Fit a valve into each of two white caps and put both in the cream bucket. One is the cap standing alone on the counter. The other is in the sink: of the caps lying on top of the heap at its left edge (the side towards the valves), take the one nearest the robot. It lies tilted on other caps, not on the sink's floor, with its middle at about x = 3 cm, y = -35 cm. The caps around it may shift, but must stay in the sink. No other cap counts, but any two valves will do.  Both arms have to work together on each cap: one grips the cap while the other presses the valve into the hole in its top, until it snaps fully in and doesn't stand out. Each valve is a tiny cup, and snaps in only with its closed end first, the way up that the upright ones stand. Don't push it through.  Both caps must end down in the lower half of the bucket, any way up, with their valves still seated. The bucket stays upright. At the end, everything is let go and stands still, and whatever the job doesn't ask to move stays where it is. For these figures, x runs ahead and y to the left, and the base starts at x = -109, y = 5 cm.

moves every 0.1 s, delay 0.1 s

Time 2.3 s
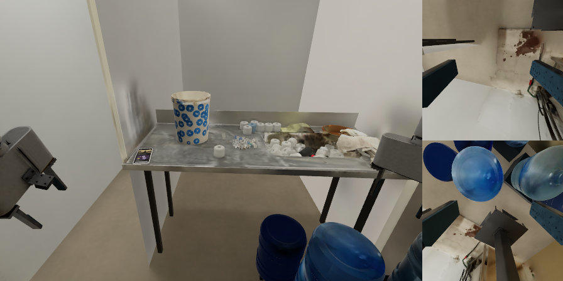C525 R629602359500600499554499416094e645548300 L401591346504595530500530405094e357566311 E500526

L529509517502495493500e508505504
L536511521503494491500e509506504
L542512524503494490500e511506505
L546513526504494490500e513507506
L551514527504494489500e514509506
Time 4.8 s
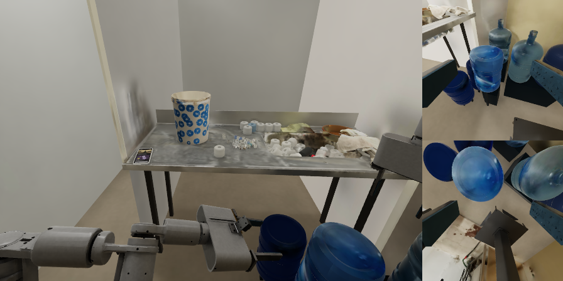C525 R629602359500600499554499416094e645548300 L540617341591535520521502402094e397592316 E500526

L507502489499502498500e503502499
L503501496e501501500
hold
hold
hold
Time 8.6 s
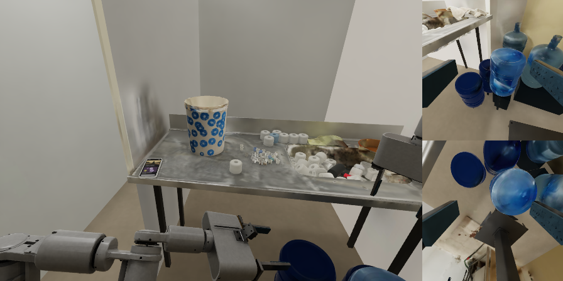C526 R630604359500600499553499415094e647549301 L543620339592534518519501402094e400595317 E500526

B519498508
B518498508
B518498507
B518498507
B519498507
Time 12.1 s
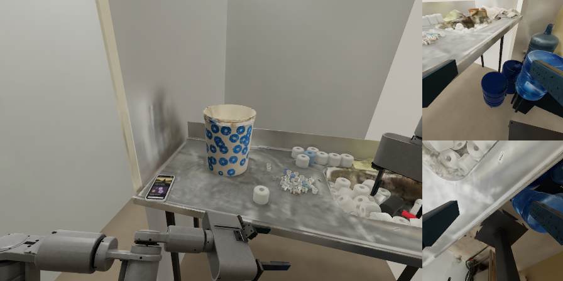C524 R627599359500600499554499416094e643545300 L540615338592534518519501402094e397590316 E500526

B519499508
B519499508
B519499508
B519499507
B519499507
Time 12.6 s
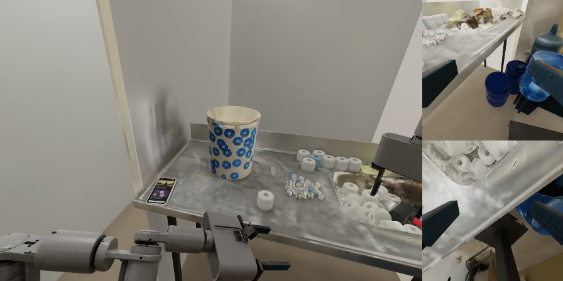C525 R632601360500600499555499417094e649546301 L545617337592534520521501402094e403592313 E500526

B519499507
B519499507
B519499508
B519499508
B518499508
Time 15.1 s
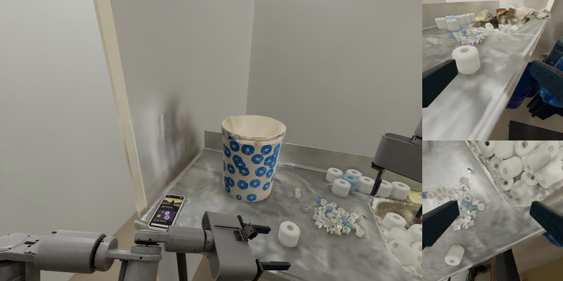C526 R629604360500600499554499416094e646549301 L542620339592534519520501402094e400595315 E500526

B519499508
B519499507
B519499507
B519499507
B519499508
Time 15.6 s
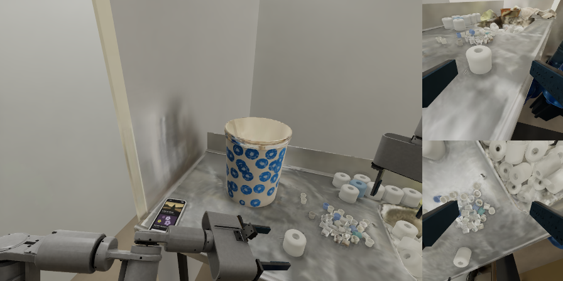C525 R630602362500600499554499416094e647547303 L543618340592534519520501402094e401593317 E500526

B519499508
B519499508
B519499508
B514499505
B509500503
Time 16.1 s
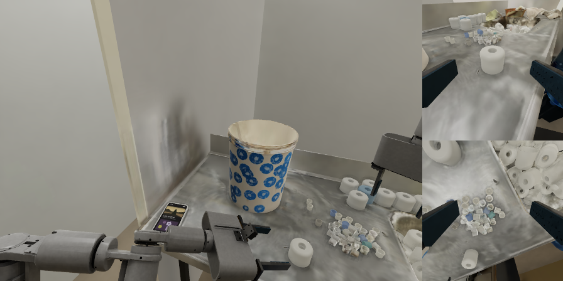C526 R632606360500600499554499416094e648551300 L545622339592534518519501402094e402597316 E500526

hold
hold
hold
hold
R499505500500500500460 L502502500500500500483
R498510499500500500460 L504504499500500500483
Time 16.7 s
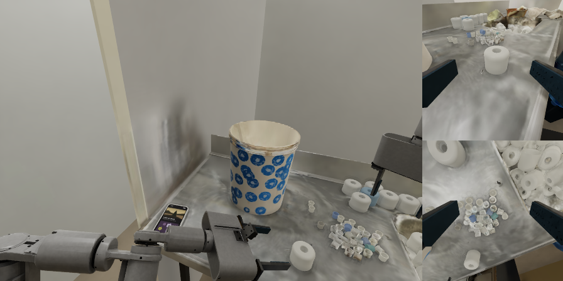C526 R632606359500600500553500415083e649553299 L545622338592534518519501402085e403597316 E500526

R497521498500500500460 L509507499500500500493
R496531497500500500460 L513510498
R495534496500500500471 L510508498
R495534496500500500484 L507505498
R496524497500500500495 L503502499
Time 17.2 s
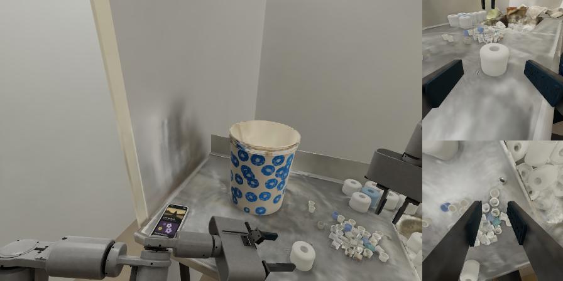C526 R629621358500600500553500415030e652559298 L550626337592534518519500402079e407600314 E500526

R498515498
R499507499
hold
hold
hold
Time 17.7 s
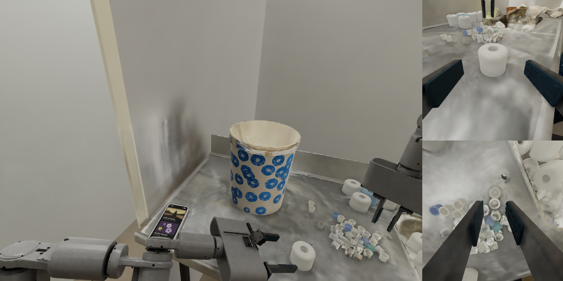C526 R629625357500600500553500415028e653563297 L550625337592534518519500402079e408600314 E500526

R501502501 L503502501
R502504501 L505503501
R503508501 L511505502
R504511502 L517508504
R505515502 L522511504
R505519502 L525512504
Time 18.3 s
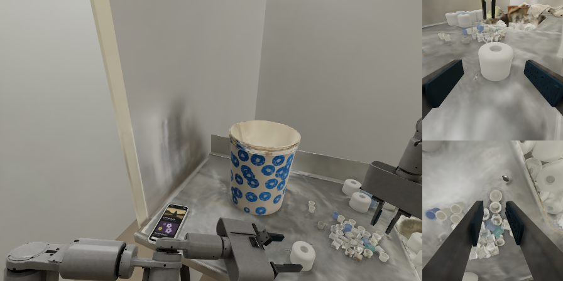C526 R630630358500600500553501415028e654565297 L557629339592534519520500402079e414600313 E500526

R504517502 L522510503e524495498
R502514501 L519509503
R500510500 L513505502
R500506500 L508503500
R500503500500500500483 L504502500500501500460
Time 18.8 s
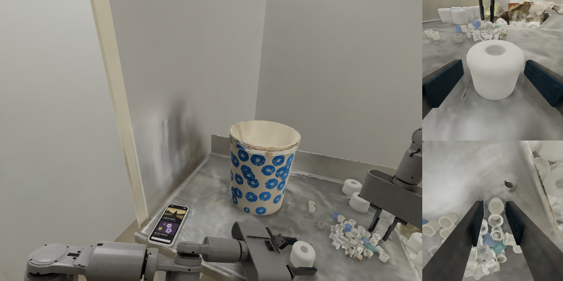C526 R631636358499600500553501415028e654568296 L566634340592534518519500402079e424599312 E500526

R500501500500500500483 L501500500500501500460
R501500500500500500492 L500499500500500500460
R500500500500500500494 L500500500500500500460
R500500500500500500495 L500501500500500500460
R500500500500500500495 L500500500500500500460
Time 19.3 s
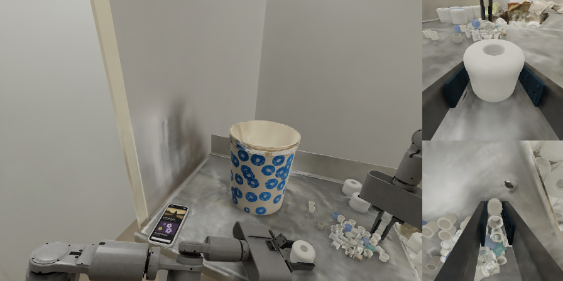C526 R631636358499600500553501415017e654568296 L566634340592534517518500402055e425598312 E500526

R500493499500500500504
R500485499
R496469499500498500500
R492454498500496500500
R469466491500491500500
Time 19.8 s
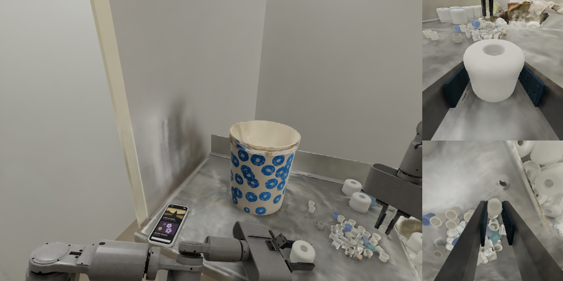C526 R630624357501600500555499416017e652564298 L566634340592534517518500402055e425598312 E500526

R448481484500487500500
R441492481500486500500
R439498481500486500500
R439500481500485500500
R439500480500486500500
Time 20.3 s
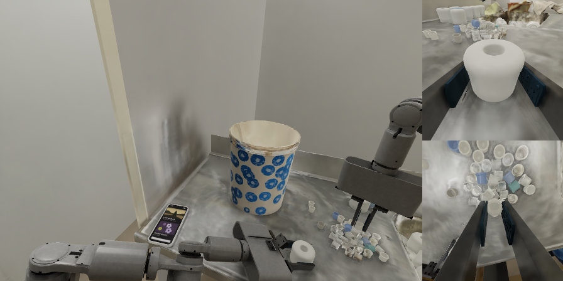C526 R599619349500600501574500433017e643561304 L566634340592534517519500402055e425598312 E500526

R438499480500486500500
R438499480500485500500
R444501482500489500500
R449503484500493500500
R470508490500496500500
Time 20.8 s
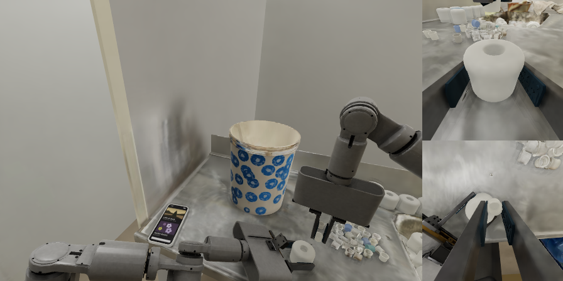C526 R570619341500600501586500449017e628562312 L566634340592534517518500402055e425598312 E500526

R489513496
R497509499
R499502499
hold
hold
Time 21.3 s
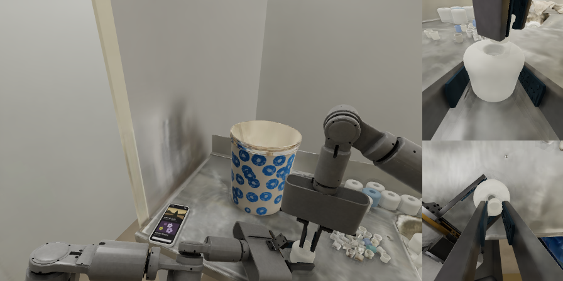C526 R564622338500600500588500452017e623564314 L566634340592534517518500402055e425598312 E500526

R499501502
R498502504
R498502503
R499502501
R500503500
R500504500
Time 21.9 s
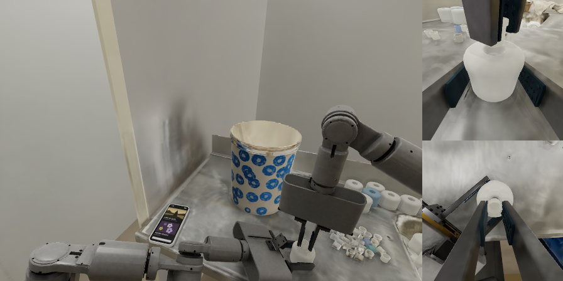C526 R563623339500600500587500451017e622564314 L566634340592534517518500402055e425598312 E500526

R500504500
R500504500
R500502500
hold
hold
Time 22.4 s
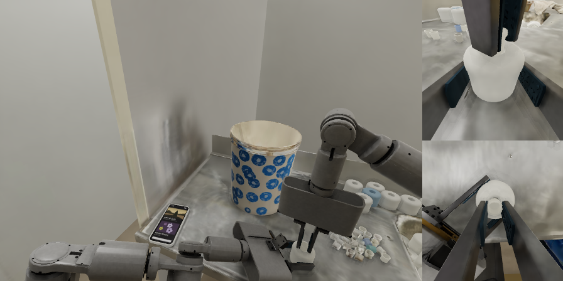C526 R563625339500600500587500451017e622565314 L566634340592534518519500402055e425598312 E500526

hold
R500503500
R500506500
R500504500500500500514
R500501500500500500507
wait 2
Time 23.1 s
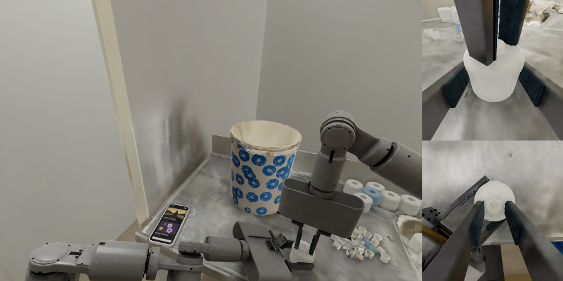C526 R564626339500600500587500451024e622566314 L566634340592534518519500402055e425598312 E500526

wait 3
R500496500
R500491500
R501495501500500500484
R501500503500500500484
R501504502500500500494
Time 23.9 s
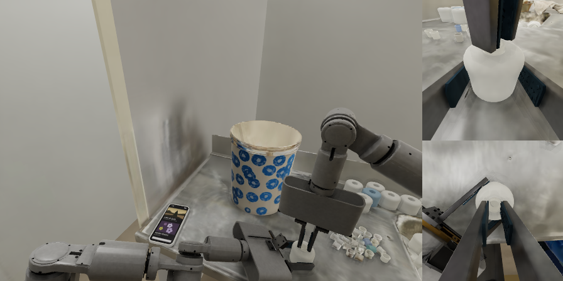C526 R564624340500600500587500451009e622565314 L566634340592534518519500402055e425598312 E500526

R500506500
R500505500
R500504500
R500503500
R500503500
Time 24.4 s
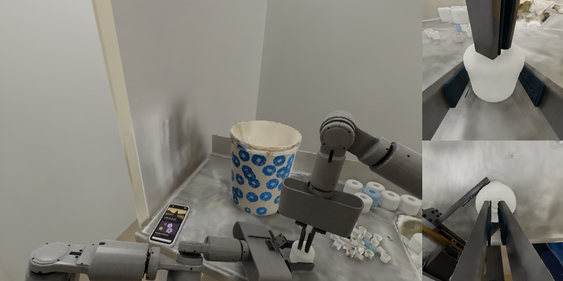C526 R563626340499600500587501451008e622566314 L566634340592534518519500402055e425598312 E500526

R500502500
hold
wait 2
R500498500500500500540 L500500500500500500523
R501495500500500500540 L500501500500500500524
R501495500500500499540 L500501500499500500518
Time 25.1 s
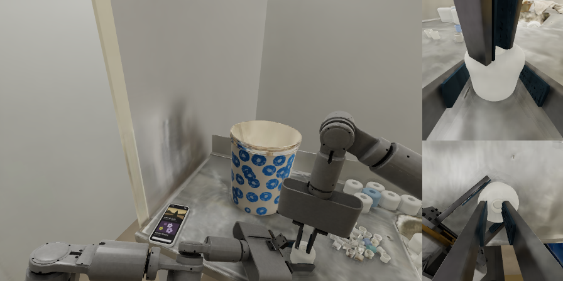C526 R563626340500600500587500451031e622566314 L566634340592534517519500402073e424598312 E500526

R500496500500500500540 L500500500500500500505
R500497500500500500527 L492496499
R500499500500500500513 L486493497
L473488496
L461482493
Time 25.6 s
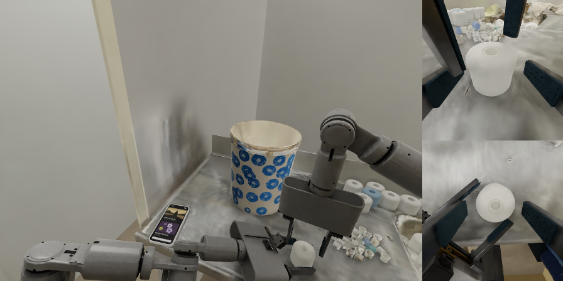C526 R564625340500600500587500451072e622565314 L560630338593534517518500402078e419598313 E500526

R500504500 L469486496
R500508500 L480492499
R500511500 L490496499
R500514500 L498499500
R501514500
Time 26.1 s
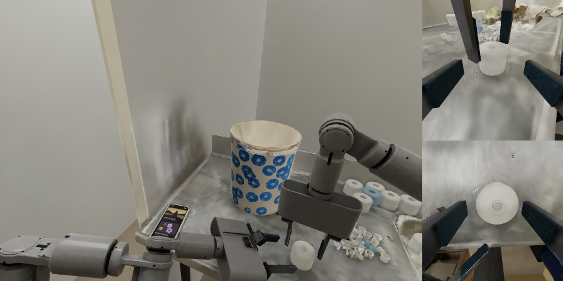C526 R563629340500600500587501451072e622567314 L550626337592534517518500402078e407598315 E500526

R501512500
R500507499500500500460
R500502500500500500460
R500500500500500500460
R500500500499500500460
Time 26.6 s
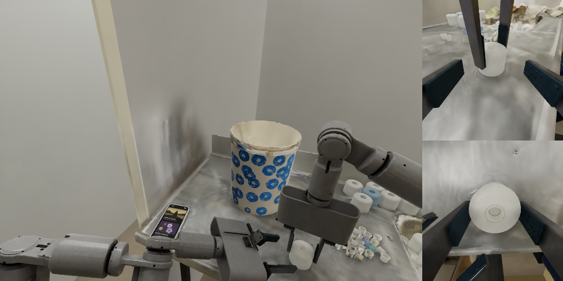C526 R563632340500600500587500452056e623569314 L550626337592534517518500402078e407598315 E500526

R500500500499500500460
R500500500500500500460
hold
hold
R500493500 L502500493
R500485500 L504500487500501500500
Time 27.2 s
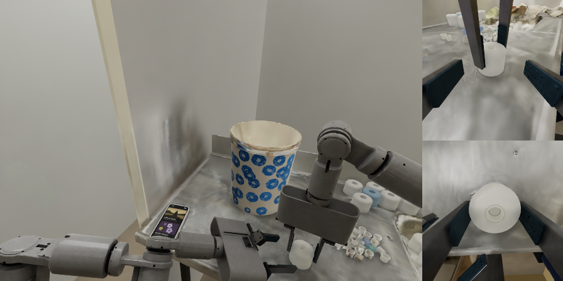C526 R564632340500600500587500451056e622567314 L550626337592534518519501402078e408599315 E500526

R499466503502498499490 L508501475499502500500
R498451506504496499490 L512500464500503500500
R495441515508490499490 L509500471
R494436522511486498490 L506501482500501500500
R494434524512486497490 L503501491
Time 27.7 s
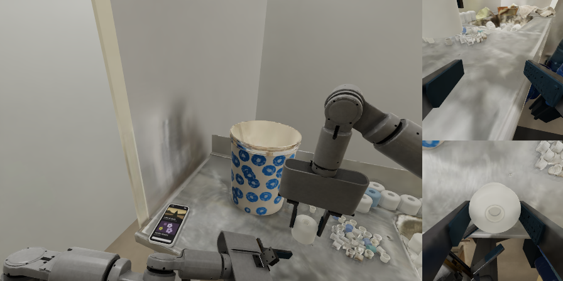C526 R562605346501599510594502465056e618552314 L555626323593534514515501401078e411603312 E500526

R493433524513486497490 L501500498
R493433524513486498490
R493434524512486498490
R496434525512487498490
R498434526512487498490
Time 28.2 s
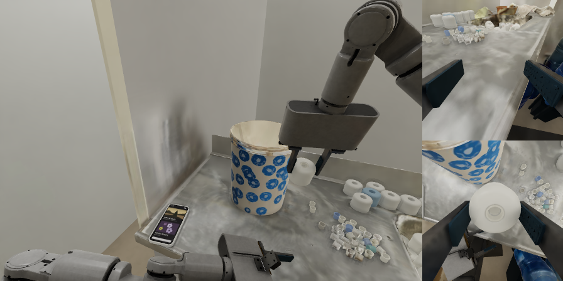C526 R560569360500594533600502493056e611531309 L555626322593534514515501401078e411604312 E500526

R511444534510489498490
R524453540507492499490
R540478541503498500490
R551500540
R549510535
